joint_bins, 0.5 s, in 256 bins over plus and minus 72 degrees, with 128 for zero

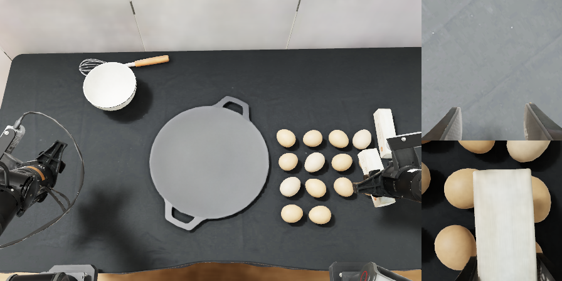R joints -24 73 -25 27 29 -56, 226 -356 92, 36 7 -93, 16 -99 -1, 32. L joints 2 70 -25 21 26 -74, 236 351 120, 40 17 -90, 81 -53 25, 42. Camera -2 -8 866, 38 2 -92, -1 -100 -2

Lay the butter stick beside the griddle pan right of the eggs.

107 156 126 159 114 86 75 128 128 128 128 128 128 107
